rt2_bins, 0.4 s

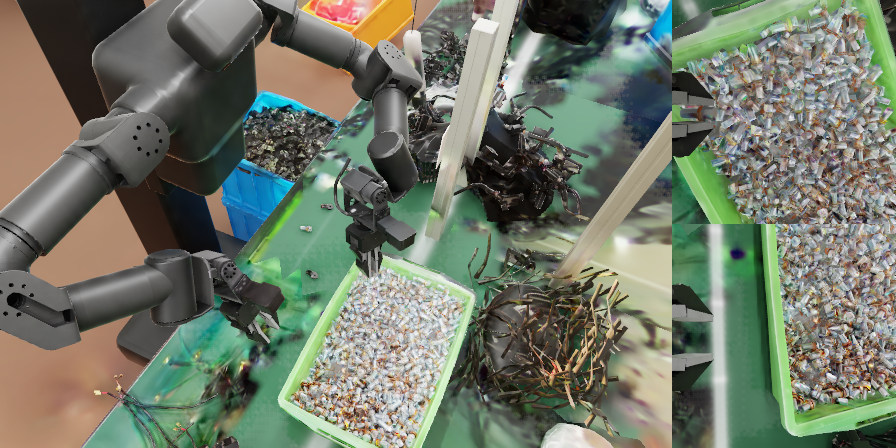R 258 -269 133, 43 0 -90, -9 -99 -5, 29. L 398 -45 150, 20 -23 -95, -46 -88 12, 15. Camera 592 -646 1133, -25 55 -79, 91 42 0

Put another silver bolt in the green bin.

0 128 128 128 128 128 128 186 142 88 121 107 138 148 255
